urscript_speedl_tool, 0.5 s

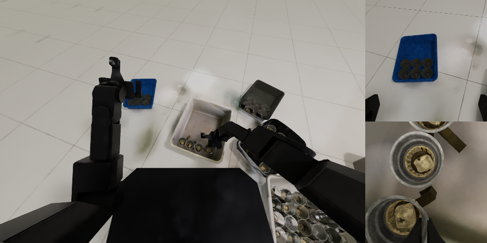R 176 745 248, -31 94 -10, 11 14 98, 5. L -243 358 390, -10 53 84, 99 14 3, 99. Base. Camera 833, 0 87 50, 100 0 0

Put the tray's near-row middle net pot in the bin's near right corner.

speedl(in_tool([-0.020, 0.004, 0.039, 0.01, -0.01, 0.01]), a=5) # right
rq_move(255) # right
speedl(in_tool([0.000, 0.000, 0.000, 0.00, 0.00, 0.00]), a=5) # left
rq_move(1) # left
set_base([0.000, 0.000, 0.000])
